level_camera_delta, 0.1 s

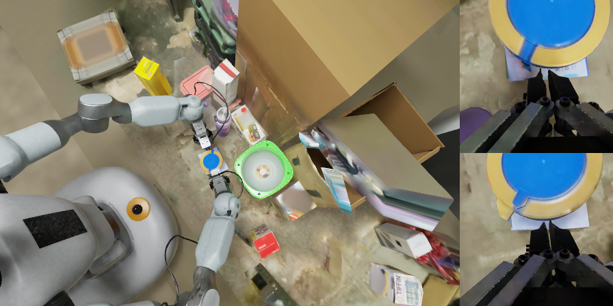R -54 1275 111, -17 85 49, 94 -1 34, 4. L -98 1277 230, 17 90 -41, -93 0 -37, 6. Camera 1361, 1 99 16, 100 -1 0

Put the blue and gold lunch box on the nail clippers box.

R491494517503498501501 L507496490497501498500
